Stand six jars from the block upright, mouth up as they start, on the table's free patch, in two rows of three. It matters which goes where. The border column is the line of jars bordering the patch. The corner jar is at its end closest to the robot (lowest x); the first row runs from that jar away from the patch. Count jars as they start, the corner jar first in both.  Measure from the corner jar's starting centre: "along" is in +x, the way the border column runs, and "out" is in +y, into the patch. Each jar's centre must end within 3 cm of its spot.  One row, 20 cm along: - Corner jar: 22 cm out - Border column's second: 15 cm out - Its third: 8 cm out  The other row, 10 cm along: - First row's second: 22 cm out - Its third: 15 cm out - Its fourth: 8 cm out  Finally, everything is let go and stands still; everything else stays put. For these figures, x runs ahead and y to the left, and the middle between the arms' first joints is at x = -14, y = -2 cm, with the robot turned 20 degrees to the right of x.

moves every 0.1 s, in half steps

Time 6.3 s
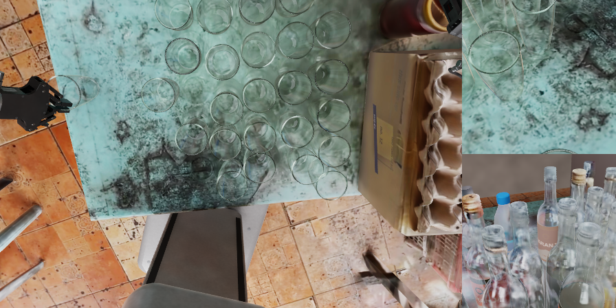C606 R581613272510558581599502486064e561574155 L428647232542589483455505411007e391555197

L481516524
L490518517
L501518508
L505518506
L504510502
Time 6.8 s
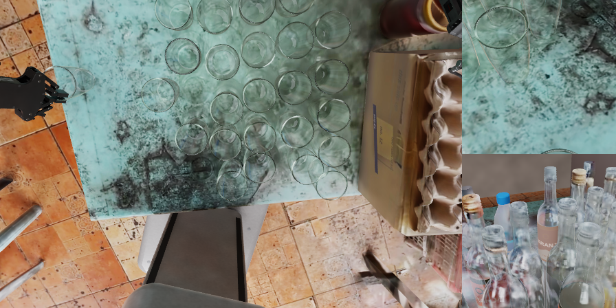C606 R581613272510558581599502486064e561574155 L425651235542589484456505410007e393555201

L504504500
hold
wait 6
L500500500500500500523
L500498500500500500523
L492484503500500500518
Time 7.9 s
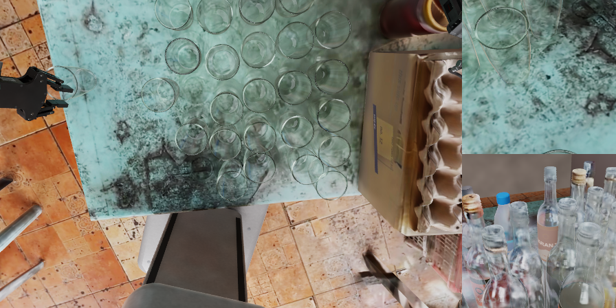C606 R581613272510558581599502486064e561574155 L426651235543589484456505410027e393555201

L485470506
L477460509
L479456506
L498460496
L515464488
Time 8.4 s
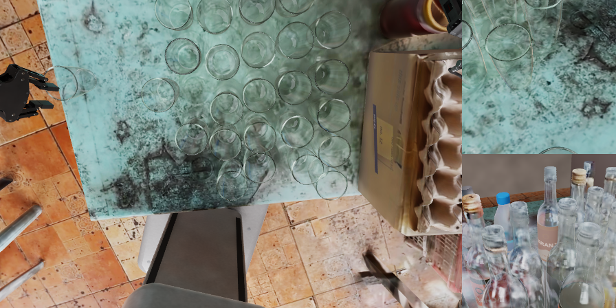C606 R581613272510558581599502486064e561574155 L425641236543589484456505410028e389552199

L547472473502500502500
L570476464503500506500
L595486451503502506500
L607492448505502506500
L613500447
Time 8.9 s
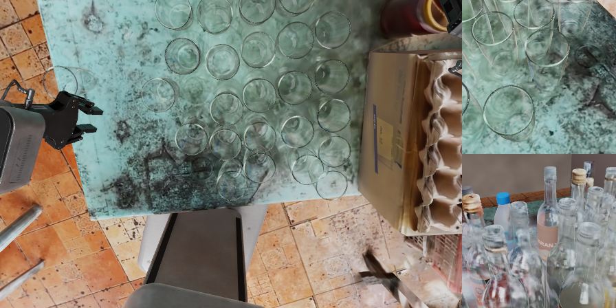C606 R581613272510558581599502486064e561574155 L447637226539591486456505410028e390556191

L613506449502502504500
L604510454502502504500
L596508461504502502500
L567508472
L548504481
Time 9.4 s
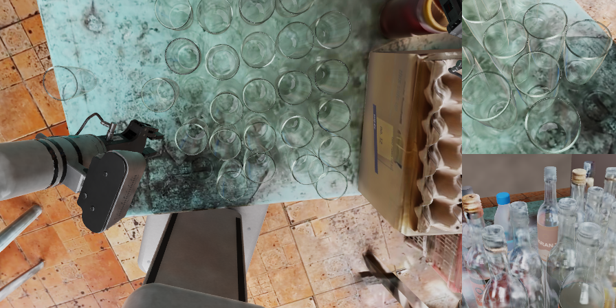C606 R581613272510558581599502486064e561574155 L469639216536592488456506410028e400565190

L519504494
L508500497
hold
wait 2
L517504492
L532510482
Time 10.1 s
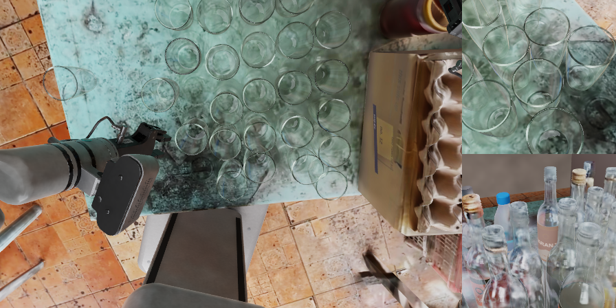C606 R581613272510558581599502486064e561574155 L472640214536593488456505410028e402566190

L544520477
L544530481
L537540486
L527542491
L514528496
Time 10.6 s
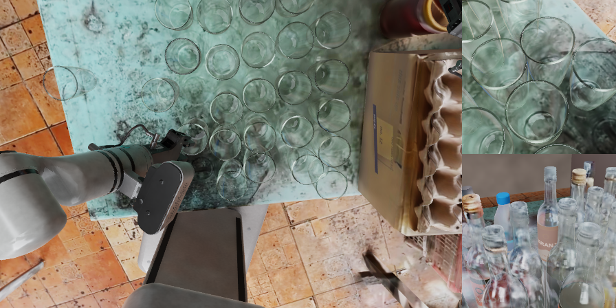C606 R581613272510558581599502486064e561574155 L481648210536592488456506410028e409570188

L510520497500500500489
L510524497500500502489
L508516497500500502475
L504504500500500500481e497496508
L500500502500500500491e491494509
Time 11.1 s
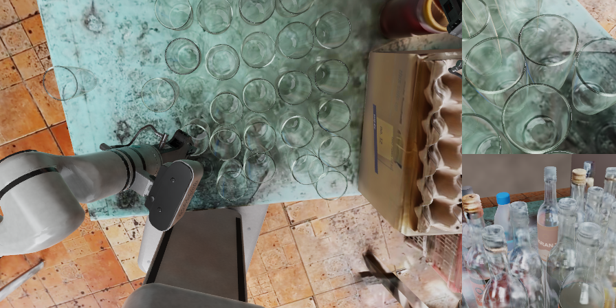C606 R581613272510558581599502486064e561574155 L482651210536593488456505410005e411571188

L496502502
hold
hold
L498490502
L498480502
L500466502
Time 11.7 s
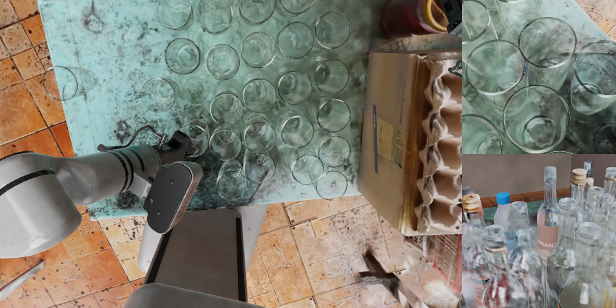C606 R581613272510558581599502486064e561574155 L482649210535593488456505410005e410570189

L498460502
L498474502
L498492502
hold
hold
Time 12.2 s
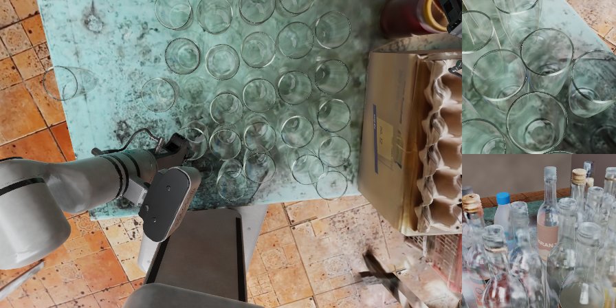C606 R581613272510558581599502486064e561574155 L482645209535593488456505411005e409570190

hold
L482498504
L466500504
L434502503
L416500503
L409502512
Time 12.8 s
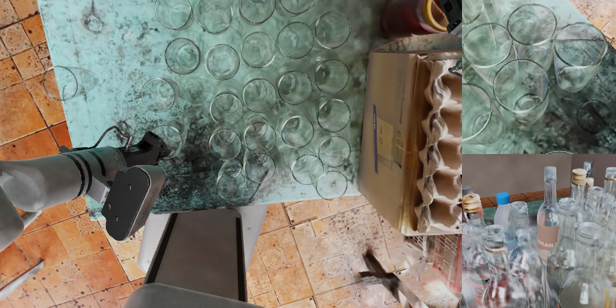C606 R581613272510558581599502486064e561574155 L469644211536593488455506411005e400566187

L415502517
L429502530
L435502535
L445500550
L446500560
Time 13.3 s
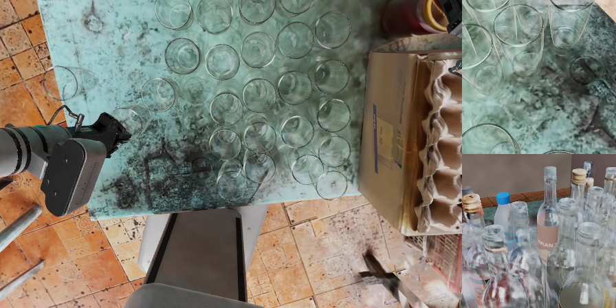C606 R581613272510558581599502486064e561574155 L453645220535593487455505411005e392559189

L454502573
L460506577
L471512566
L479516551
L489518529
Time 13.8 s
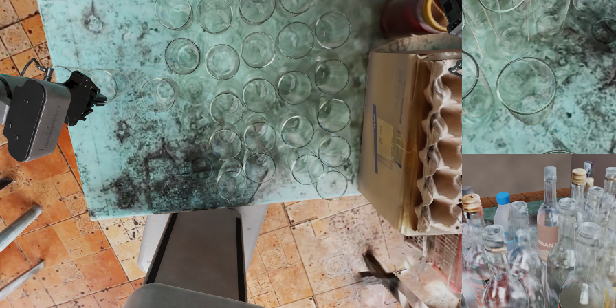C606 R581613272510558581599502486064e561574155 L444648235535593488455505411005e394557199

L498518518
L503518506
L502518502
L504510500
L504504498
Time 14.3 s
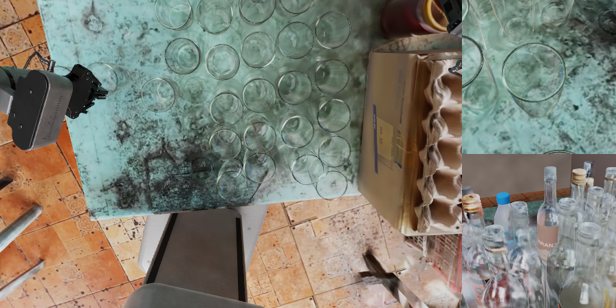C606 R581613272510558581599502486064e561574155 L443651237535593488456505410005e396558200

hold
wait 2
L502500498500500498525
L500500500500500498525
L492482503500500500520
L484464504
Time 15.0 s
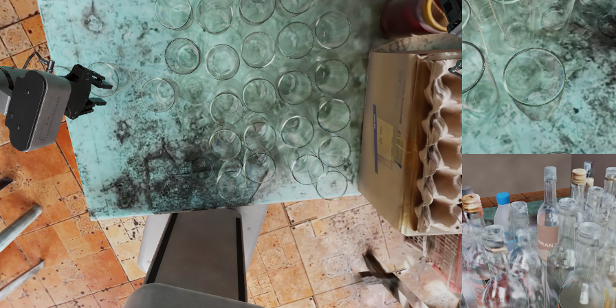C606 R581613272510558581599502486064e561574155 L444649237536592488455506411028e395557200

L481446506
L478440504
L498450500
L517462494
L545482485
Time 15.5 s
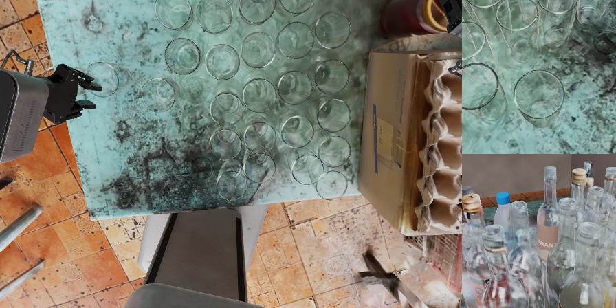C606 R581613272510558581599502486064e561574155 L445637237536593488456506410029e391553201

L560498481
L560512479
L549516487
L523510493
L512502499
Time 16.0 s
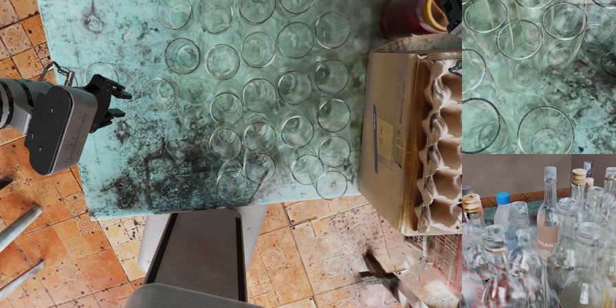C606 R581613272510558581599502486064e561574155 L456639233536593488455506411029e395557201

hold
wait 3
L517506494
L535510490
L549520489
L549528489
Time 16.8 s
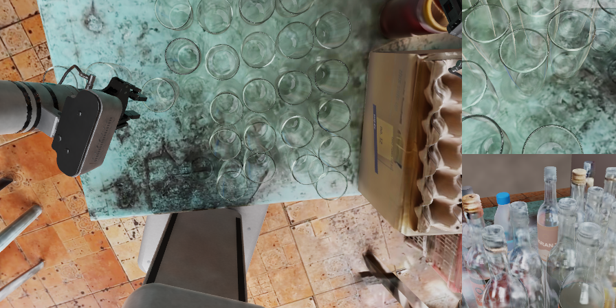C606 R581613272510558581599502486064e561574155 L462642232535593488456506411029e399559202

L537540490
L527544493
L513528494
L513520494500500498489
L510524497500500500489
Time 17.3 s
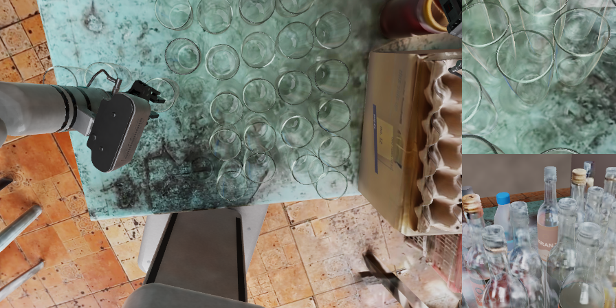C606 R581613272510558581599502486064e561574155 L468650230536593488456506410023e404563201

L506516497500500500475
L504504500500500500481
L500500500500500500491
L500500500500500500495
L500498500500500500495
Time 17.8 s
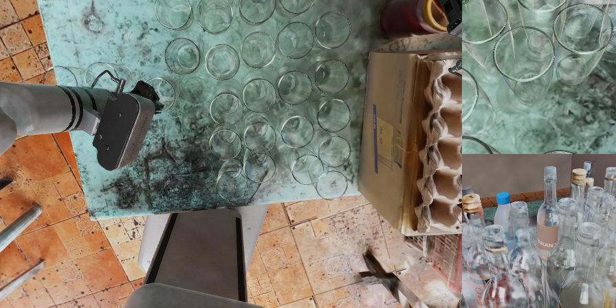C606 R581613272510558581599502486064e561574155 L468652230536593488456506410006e404564201

L500498500500500500495
L500488500
L502480500
L500466502
L496458502
L496472504
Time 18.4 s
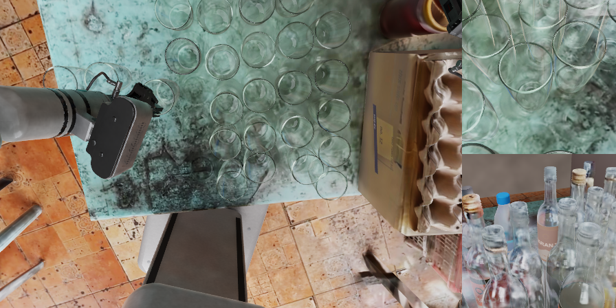C606 R581613272510558581599502486064e561574155 L469645230536593488456505410006e403562202

L496492502
hold
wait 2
L488500515
L477502527
L470510538
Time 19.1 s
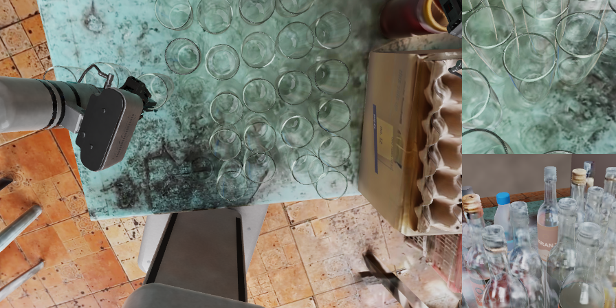C606 R581613272510558581599502486064e561574155 L465645233536593488456505411006e402561203

L474516537
L481520528
L490522517
L499520508
L504516502
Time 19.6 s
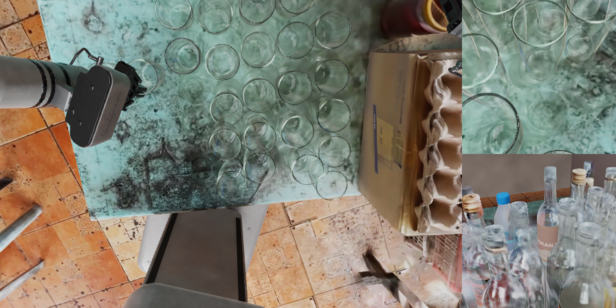C606 R581613272510558581599502486064e561574155 L461651238535593488456505410006e403561205

L506508499
L504504498
hold
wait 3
L500500500500500500524
L500500500500500500524
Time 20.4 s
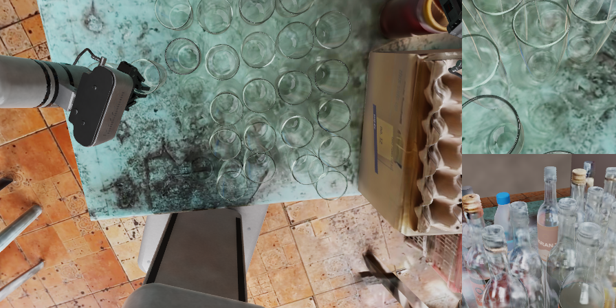C606 R581613272510558581599502486064e561574155 L462651238536593488456506410017e404561205

L494484503500500500519
L487468506
L481456506500502500500
L478454502500504500500
L494458487500510500500
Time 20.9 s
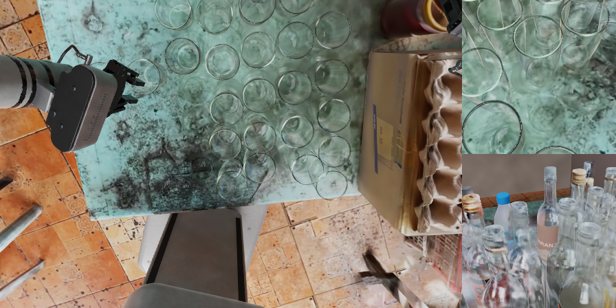C606 R581613272510558581599502486064e561574155 L460642238536592487453506412028e401558206

L507464471500516502500
L531472448500532502500
L545478435500544502500
L556484427500552500500
L560492427500556500500
